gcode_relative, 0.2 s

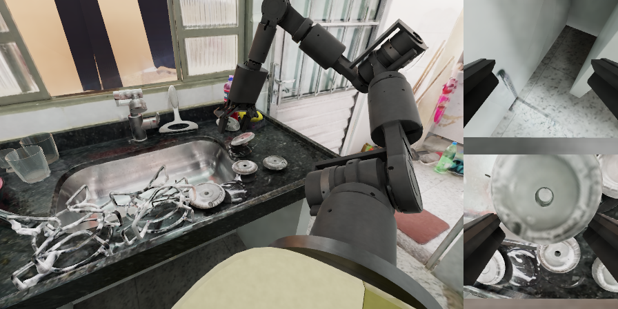R 429 -574 127, 28 11 -95, -38 -90 -21, 71. L 601 415 -353, 74 2 -67, 1 -100 -1, 78. Base. Head -57 32. Camera 87 -43 435, 46 -71 -53, -84 -54 0

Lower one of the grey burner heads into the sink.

T1 G91 G1 X20.8 Y21.8 Z-39.2 A-0.8 B2.8 C2.9 S66.5
